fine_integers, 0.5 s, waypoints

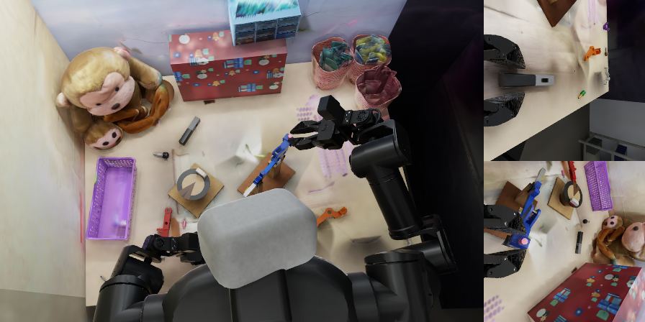R 471 -162 196, 29 66 -69, 91 -41 -1, 23. L 188 45 16, -9 -86 -50, -99 11 -2, 38. Camera 6 15 1266, 35 -2 -93, -10 -99 -2
47059,-16188,19567,-21383,-13850,-9090,2266,18770,4542,1620,14791,-16674,8679,3845

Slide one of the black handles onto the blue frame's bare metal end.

47057,-16178,19567,-21388,-13858,-9094,2382,18699,3533,1120,14747,-16655,8721,3342
